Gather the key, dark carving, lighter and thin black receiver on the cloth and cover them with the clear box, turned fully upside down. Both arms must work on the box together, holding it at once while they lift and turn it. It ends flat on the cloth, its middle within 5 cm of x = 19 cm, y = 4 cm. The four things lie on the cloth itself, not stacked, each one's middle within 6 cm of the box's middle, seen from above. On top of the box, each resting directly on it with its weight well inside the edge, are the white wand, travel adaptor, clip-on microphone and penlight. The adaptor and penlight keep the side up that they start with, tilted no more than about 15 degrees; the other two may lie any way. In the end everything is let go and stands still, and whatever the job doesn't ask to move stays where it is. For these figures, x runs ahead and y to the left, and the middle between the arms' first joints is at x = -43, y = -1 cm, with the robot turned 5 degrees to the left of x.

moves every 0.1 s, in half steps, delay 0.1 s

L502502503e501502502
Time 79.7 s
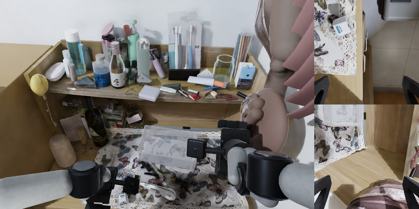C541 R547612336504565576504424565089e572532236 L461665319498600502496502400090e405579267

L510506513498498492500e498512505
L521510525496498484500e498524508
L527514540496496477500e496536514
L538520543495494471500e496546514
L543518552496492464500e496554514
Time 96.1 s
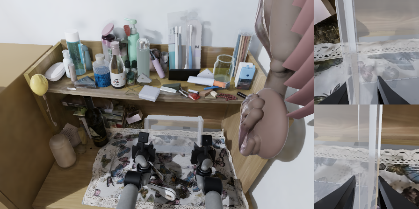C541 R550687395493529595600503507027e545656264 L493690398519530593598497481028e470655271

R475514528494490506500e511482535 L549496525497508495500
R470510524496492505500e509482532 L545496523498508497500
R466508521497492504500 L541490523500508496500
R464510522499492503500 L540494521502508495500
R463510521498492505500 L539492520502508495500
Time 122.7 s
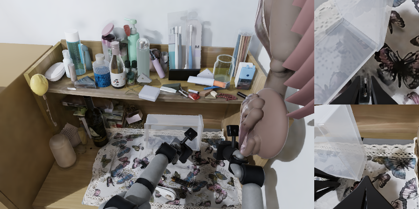C541 R566670384477546586597518516000e561656260 L541696390556570545563500422013e478634293

hold
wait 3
L483480486
L466458473
L451458459498510505500
L441474444496520509500
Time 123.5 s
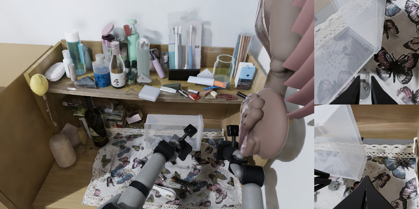C541 R566670384477546586597518516000e561656260 L538688388556569546562502421013e473638290

L454492448494530510535
L468502460495536512535
L478506462496538514521
L482494471500538512500
L483492470500538512500
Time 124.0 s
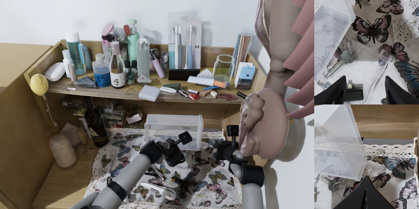C541 R566670384477546586597518517000e561656260 L530687375560576524533504406048e455637289

L481498470500538512500
L480500468500538512500
L478500469500538512500
L478500469498538513500
L476502470499536514500
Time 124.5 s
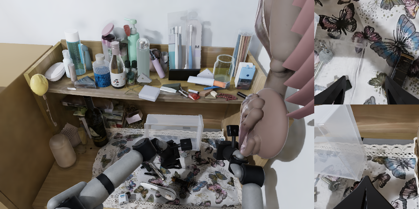C541 R566670384477546586597518517000e561656260 L526687366558582503499504400048e447630292

L478502473498534513500
L482500476499528510500
L483502482499522510500
L489502488499514507500
L492500491500512504500
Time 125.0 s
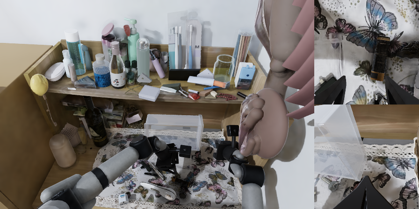C541 R566670384477546586597518517000e561656260 L523687361551586491477503403048e444626294

L490502487498514505500
L488504486498514505500
L489502488498512505500
L487504489499514507500
L489504488498514505500
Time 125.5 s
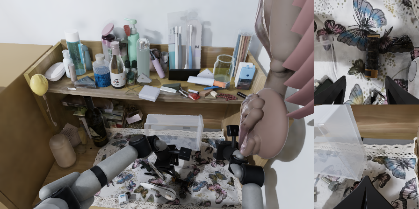C541 R566670384477546586597518517000e561656260 L522687358547587485467502406048e444624295

L492502493497506504500
L494502497
L496504497
L496504497
L495504496
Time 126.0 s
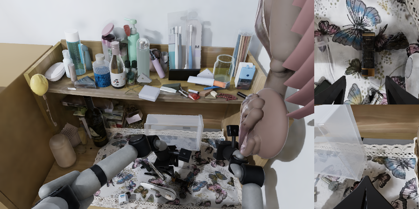C541 R566670384477546586597518517000e561656260 L521687357545587483463501407048e444623295

L497500499
hold
hold
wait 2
L503522496
L506540494
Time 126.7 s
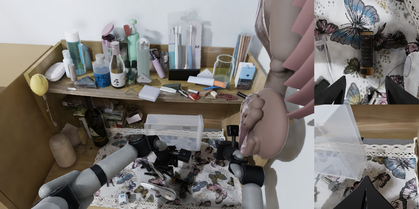C541 R566670384477546586597518517000e561656260 L521688357544588483463500407048e444623295

L509542495
L512524493
L512516498
L513518499
L512518500
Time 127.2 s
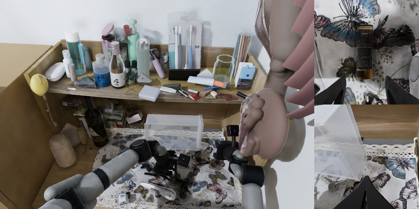C541 R566670384477546586597518517000e561656260 L521695357543588482463499407048e446626295

L510518497
L508514498
L507506501
L508506502
L510508501
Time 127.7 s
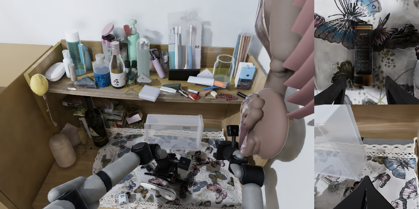C541 R566670384477546586597518517000e561656260 L521699356543588482463499407048e448627295

L509510500
L509510500
L505506502503498498462
L506500503503498496462
L506496503501500497477
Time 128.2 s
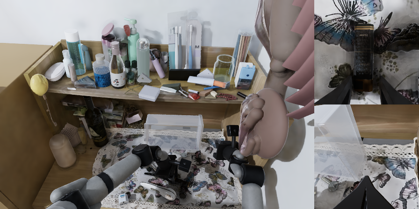C541 R566670384477546586597518517000e561656260 L522701356543588483463500407028e449628294

L504498503501500497488
L504498503502500499488
L504498503502500499488
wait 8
L498478501
L498456501
L481442511497492499490
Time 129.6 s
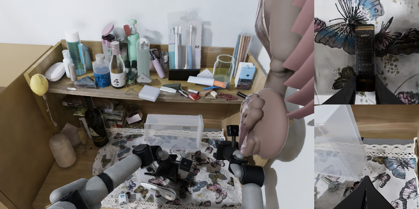C541 R566670384477546586597518517000e561656260 L524697356545588484464502407023e448627294

L461438524498486501490
L448464538498474501490
L448488550497466499490
L452502550497464499490
L457506545496464497490
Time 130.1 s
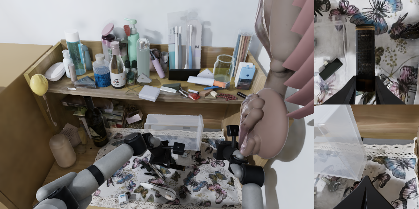C541 R566670384477546586597518517000e561656260 L515687366548587493482503402023e443624295

L458508544496464497490
L458508547496464497490
L462504547498464497490
L464504546498464497490
L477520541495470496490
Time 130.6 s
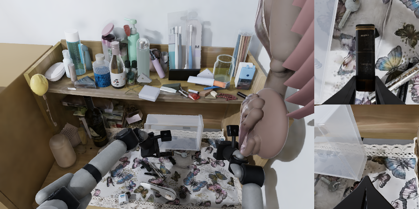C541 R566670384477546586597518517000e561656260 L504688379550586509514503401023e444626295

L493534532495478496490
L505530518497486499490
L517520509
L517518506
L511520503
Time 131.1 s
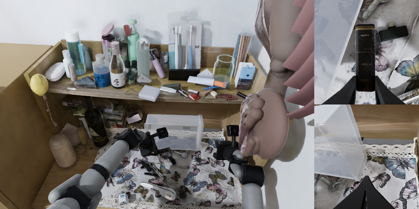C541 R566670384477546586597518517000e561656260 L503695385549586515528500404023e451627296

L511514503
L509512504
L508510502
L505506502
L505506504
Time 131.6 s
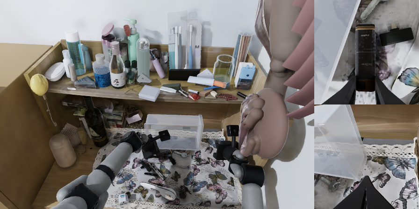C541 R566670384477546586597518517000e561656260 L505699386550586515528500404023e455627298

L505508504
L504506503
L504500503502500499514
L501498502502500499512
L498498501500500500509
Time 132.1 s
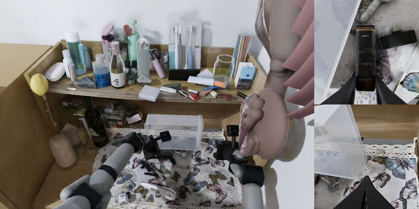C541 R566670384477546586597518517000e561656260 L506700386550585515529500404029e456627298

L499496503
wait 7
L489480497
L477462492
L466442476
L459436459
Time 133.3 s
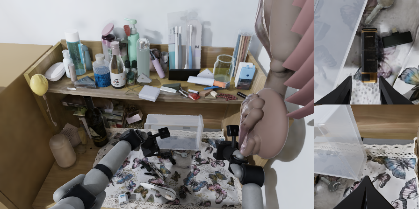C541 R566670384477546586597518517000e561656260 L503691386550585517529502404033e450627296

L478460441497502506526
L497494426494502510526
L517508424494502506514
L530504435495502507500
L534502442495502512500
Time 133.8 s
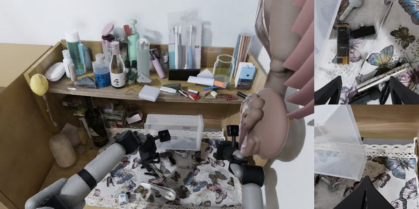C541 R566670384477546586597518517000e561656260 L503685372547587514527501404058e438628291

L543500446497504511500
L546494456499504510500
L552494457500502512500
L556496457500504512500
L557498454499504510500
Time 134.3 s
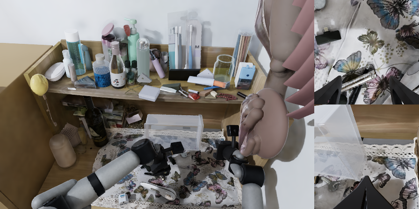C541 R566670384477546586597518517000e561656260 L515686357537593508524499403058e441628291

L548498455499502510500
L546500456499504510500
L530498472499504507500
L522498478
L515504478501500506500
